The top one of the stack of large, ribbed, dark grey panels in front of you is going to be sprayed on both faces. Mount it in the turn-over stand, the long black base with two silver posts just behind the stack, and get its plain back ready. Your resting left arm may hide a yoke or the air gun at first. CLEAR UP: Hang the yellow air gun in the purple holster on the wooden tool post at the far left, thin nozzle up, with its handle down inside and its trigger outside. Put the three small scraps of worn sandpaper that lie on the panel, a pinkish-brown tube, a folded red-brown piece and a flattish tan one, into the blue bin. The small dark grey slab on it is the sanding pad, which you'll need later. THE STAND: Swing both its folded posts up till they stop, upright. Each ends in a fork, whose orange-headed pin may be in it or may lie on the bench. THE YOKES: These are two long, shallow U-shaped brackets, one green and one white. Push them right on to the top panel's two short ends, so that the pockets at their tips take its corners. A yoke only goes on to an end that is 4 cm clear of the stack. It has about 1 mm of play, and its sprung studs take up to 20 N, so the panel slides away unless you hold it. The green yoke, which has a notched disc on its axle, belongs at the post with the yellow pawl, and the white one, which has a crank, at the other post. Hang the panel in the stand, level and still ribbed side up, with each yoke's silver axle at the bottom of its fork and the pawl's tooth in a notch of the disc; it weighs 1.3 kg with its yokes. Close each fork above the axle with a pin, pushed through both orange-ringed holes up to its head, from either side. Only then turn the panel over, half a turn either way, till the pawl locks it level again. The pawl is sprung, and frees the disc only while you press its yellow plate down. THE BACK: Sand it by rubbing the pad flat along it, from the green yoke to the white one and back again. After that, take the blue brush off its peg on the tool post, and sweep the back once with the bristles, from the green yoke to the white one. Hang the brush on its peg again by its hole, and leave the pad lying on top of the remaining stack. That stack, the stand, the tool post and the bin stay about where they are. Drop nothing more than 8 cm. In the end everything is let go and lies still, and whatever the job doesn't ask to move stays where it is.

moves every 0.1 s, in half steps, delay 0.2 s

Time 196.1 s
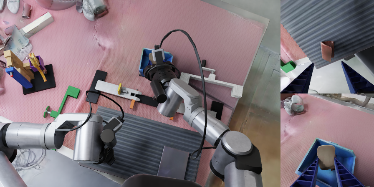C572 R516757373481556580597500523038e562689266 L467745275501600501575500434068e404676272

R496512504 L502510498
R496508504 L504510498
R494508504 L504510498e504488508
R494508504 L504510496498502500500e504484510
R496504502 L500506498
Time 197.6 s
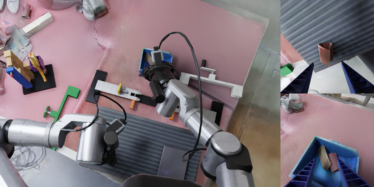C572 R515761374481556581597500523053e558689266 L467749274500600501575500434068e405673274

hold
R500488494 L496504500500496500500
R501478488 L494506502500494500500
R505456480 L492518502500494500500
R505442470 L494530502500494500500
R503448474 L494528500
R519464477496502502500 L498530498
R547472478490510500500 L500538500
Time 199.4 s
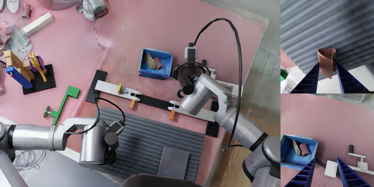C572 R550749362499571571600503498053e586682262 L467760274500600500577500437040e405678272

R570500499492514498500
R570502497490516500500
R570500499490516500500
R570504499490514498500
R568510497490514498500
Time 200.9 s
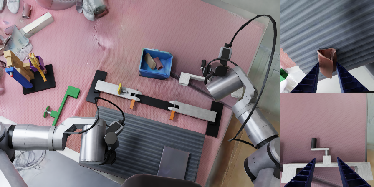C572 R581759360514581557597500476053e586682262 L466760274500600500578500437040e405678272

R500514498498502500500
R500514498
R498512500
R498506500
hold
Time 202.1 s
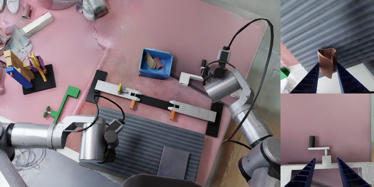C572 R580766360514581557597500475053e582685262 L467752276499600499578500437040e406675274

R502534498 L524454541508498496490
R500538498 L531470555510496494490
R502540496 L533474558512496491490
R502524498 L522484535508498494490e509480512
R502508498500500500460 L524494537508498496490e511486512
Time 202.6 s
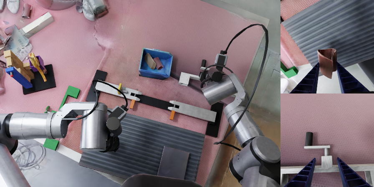C572 R580774360514581557597500476053e578687263 L472743287503600506579501439040e408670277

R498500500500500500460 L529500553510496494490
R500500500500500500461 L535500562512496491490
R502500500500500500477 L522500539508498496490
R502500500500500500476 L526498541508498494490
R502500500500500500476 L533500554512496491490
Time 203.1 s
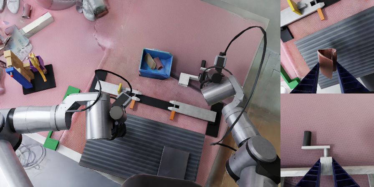C572 R580775360514581557597500476025e576688263 L478742299508599515581502442040e411669280

L535498564514496491490
L524498539508498494490
L524500541508496494490
L533500554512496491490
L537498562514496491490
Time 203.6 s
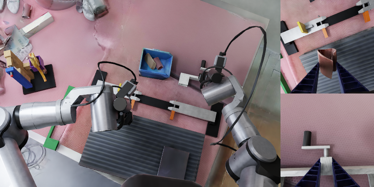C572 R580775360514581557597500476025e576688263 L486742314514595526583503445040e415671281

L524500539508498496490
L524502539508498496490e518518503
L531502555510496494490e524522505
L537500560512496489490
L524498541508498494490
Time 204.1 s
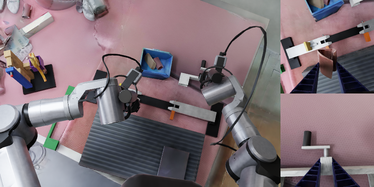C572 R580775360514581557597500476025e576688263 L493742326518592535585503448040e420673283

L524500539508496494490
L533498554512496491490
L535500562512496491490
L522500539508498496490
L522500539508498496490
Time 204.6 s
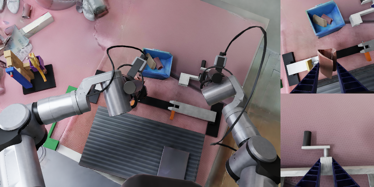C572 R580775360514581557597500476025e576688263 L500741340523587545587502451040e426676284

L533500554512496493490
L537500562514496491490
L524502539508498494490e526516499
L520502539508496496490e528518499
L531502553510494492490
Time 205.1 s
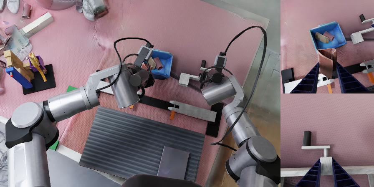C572 R580775360514581557597500476025e576688263 L507741352526581553588502453040e433679285

L537502560512496491490
L522500543508498496490
L518520535506498496490
L522538541506498496490
L522548541506498496490
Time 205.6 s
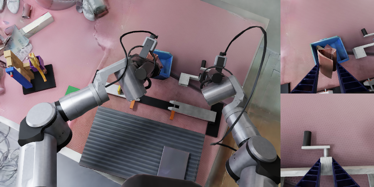C572 R580775360514581557597500476025e576688263 L513743365529574561590501457040e442682285

L513530527
L505530514
L508532510
L506534506
L504528506
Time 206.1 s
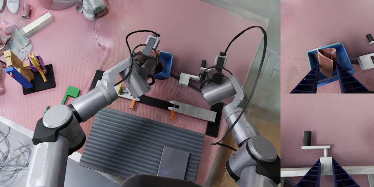C572 R580775360514581557597500476025e576688263 L516752372529572563591500458040e450685284

L504522504
L504518504
L506514502
L506510502
L506510502
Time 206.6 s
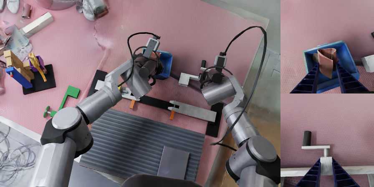C572 R580775360514581557597500476025e576688263 L517758373529572563591500458040e455686283

L506510502
L504510500
L506506500
L506502500500500500516
L506500500500500500516
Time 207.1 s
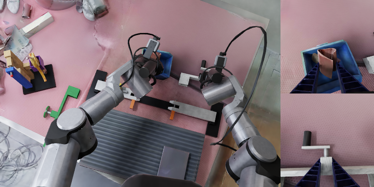C572 R580775360514581557597500476025e576688263 L517760374529572563591500458040e458687282

L504500500500500500513
hold
L506498498
L506498498
L506498498
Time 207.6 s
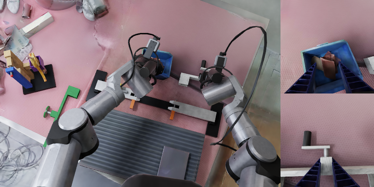C572 R580775360514581557597500476025e576688263 L517761374529572563591500458055e459686282

hold
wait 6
R502486500 L498486494
R504472498 L496472490
R510442492500504500490 L489444477
R513422479500508500490 L486422465500500498500
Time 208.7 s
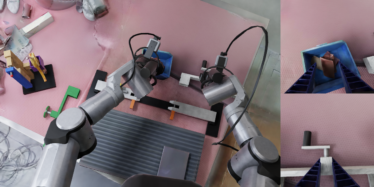C572 R582773360515581557597500475025e580687262 L517757373528572563591500459055e454686283

R514438467502516500490 L478434455494492494507
R506468456502522500490 L470458449490482492507
R502486458500518500490 L470476457490484494500
R508484454502522500490 L466488458488482495507
R515482443502530500490 L456498452484472493507
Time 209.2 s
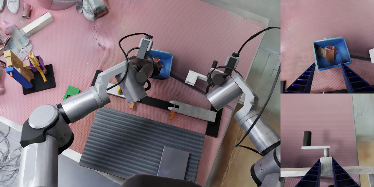C572 R587761350524581553591500459025e592683257 L509744362524575561595495468061e439684284

R504490462500516500490 L470502467490482494500
R504488464500516500490e511512483 L472500469490484492507e479518487
R515482445502530500490e515514477 L456502456484474491506e471520483
R508488462502520502490 L468502469490482494500
R506490464500518502490 L472500469490484494507
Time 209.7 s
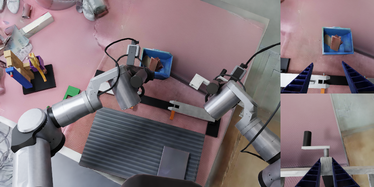C572 R592758336538581545578499437025e597685252 L498744352516581556599487491073e432686282

R513486445500528500490 L458502458484474493507
R508490462502518500490 L467502472490482494500
R504490462502518500490 L472500469490484494507
R513488443500528500490 L458502458486474493506
R506492458500518500490 L468500469490482494500
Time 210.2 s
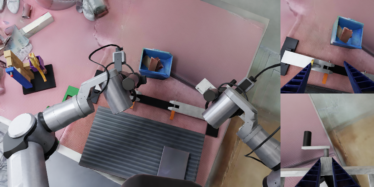C572 R595755325546581537564500423025e600686248 L490745344511586550598482510082e426688279

R504496458502518500490 L470502469488484495507
R507494442502528502490 L460502460486476493507
R508496454500520500490 L466502470490480494500
R504498454500518500490 L470500469490482494507
R503500438502526500490 L462500462486478493507
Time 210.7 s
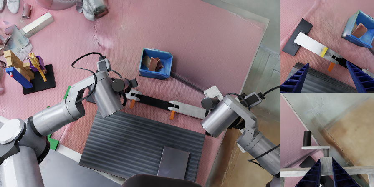C572 R597754311552581526546500411025e603687244 L480745335506591541593480530091e419689276

R503500446500522500490e516488491 L464502468488482495500
R501502448500518502490e516482493 L468502469490482494506
R503500442502522500490 L464502464488478493505
R497506440500520500490 L464502466488480495500e467484488
R495508440500520500490 L466500468488480495500e465478490
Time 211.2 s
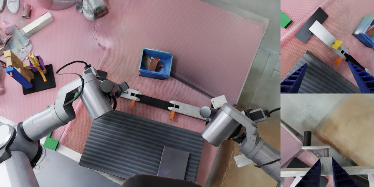C572 R599755295557581514524500403025e606686241 L471746326504595532584479550102e413689272

R497510434500522500490e518472499 L466500468488480495500
R499510434500520500490 L466502466488480495500
R497508438500520500490 L464502466488480495500
R495512430500522500490e514478497 L464502466488480495500e463478480
R497510434500520500490 L464502466488480495500e461472480
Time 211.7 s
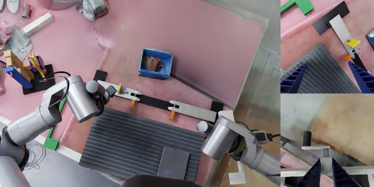C572 R599758278558581502503500400025e609683238 L462746317504598522572482567102e405686268

R497510434500520500490 L464502466488480495500
R497514430500524500490 L464502466488480495500
R497514428498522500490 L464500468490480494500
R475520443498518500490 L462502460488476493500
R452528458500516500490 L456504454484472491500e458470460
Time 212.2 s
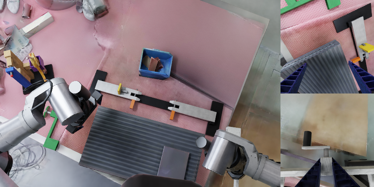C572 R598761260558581489480501402025e611682236 L453746308505599512557487581102e396681261

R459520480500508502490 L468504469490480494500e471472473
R486506495 L473524477490480496500
R496500502e499476524 L476544467484474493500
R496500502e497468530 L483560475486476495500
R502496506 L498566490490482494500
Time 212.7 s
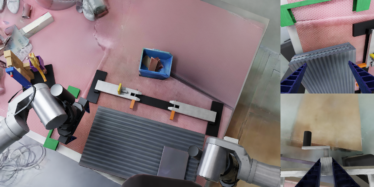C572 R592765253556581483472500404025e610683238 L445751298510599501537496593102e390680254

R498498504 L514560491492488496500
L518552491494492498500
Re495474524 L530526493
Re495468528 L532508492
R504498506 L536500492
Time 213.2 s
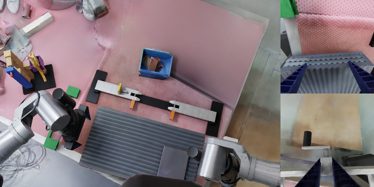C572 R592765253556581484473500404025e609678242 L449764296513599496527501596102e393687253

L537500488
Re495480518 L545498486
Re493474522 L553498485
R502496506 L545498488
L541498488
